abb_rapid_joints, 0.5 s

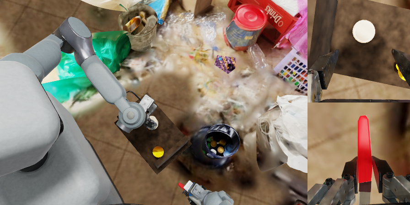R joints 15 47 -119 80 27 7 -20, 316 -285 68, -10 26 -96, 94 33 0, 20. L joints 16 -56 64 -111 -122 -15 -81, 320 83 177, 24 9 -97, 34 -94 -1, 75. Camera 170 -207 1371, 18 27 -95, 84 -54 0
T_ROB_R: MoveAbsJ [15.1,46.9,-119.0,80.1,27.4,7.2,-20.5], vmax, fine, tool0;
T_ROB_R: g_MoveTo 20.4;
T_ROB_L: MoveAbsJ [15.9,-55.7,64.1,-110.6,-122.3,-15.3,-81.3], vmax, fine, tool0;
T_ROB_L: g_MoveTo 75.0;

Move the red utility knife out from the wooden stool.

T_ROB_R: MoveAbsJ [8.4,51.0,-117.6,72.1,28.5,10.0,-18.6], vmax, fine, tool0;
T_ROB_R: g_MoveTo 3.3;
T_ROB_L: MoveAbsJ [18.6,-57.8,65.7,-99.9,-121.5,-13.0,-72.5], vmax, fine, tool0;
T_ROB_L: g_MoveTo 75.4;
